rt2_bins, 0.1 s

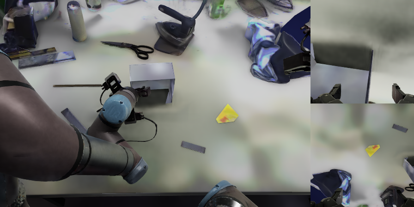R 373 -360 425, 49 -2 -87, 1 100 -2, 87. L 563 79 70, 72 -8 -69, -6 98 -18, 88. Camera -1 6 856, 54 -2 -84, -1 -100 2

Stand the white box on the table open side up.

0 128 128 128 128 128 128 1 128 128 127 128 128 128 12
